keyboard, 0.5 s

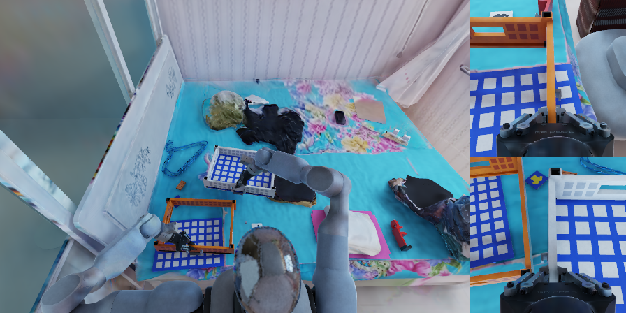R 2 1043 726, -45 89 8, 18 0 98, 12. L -201 1151 428, 56 83 -2, -4 1 -100, 12. Camera 1236, 0 74 67, 100 0 0

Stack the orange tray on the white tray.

R> a39 f33 s9 q11 x12 L> a49 f6 s65 e1 x12
